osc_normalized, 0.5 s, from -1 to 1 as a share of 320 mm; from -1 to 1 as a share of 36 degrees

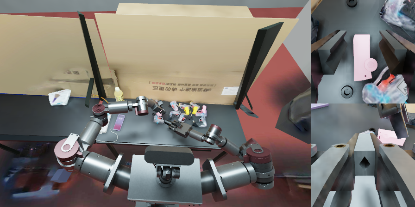R 382 -26 97, 53 69 -49, 80 -61 1, 0. L 511 5 52, 30 -42 -86, -82 -58 -1, 40. Camera -153 43 1222, 52 2 -85, 6 -100 2

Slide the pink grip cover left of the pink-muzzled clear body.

[0.000, 0.000, 0.000, 0.000, 0.000, 0.000, 1.00, -0.017, -0.002, -0.080, 0.000, 0.000, 0.000, 0.04]
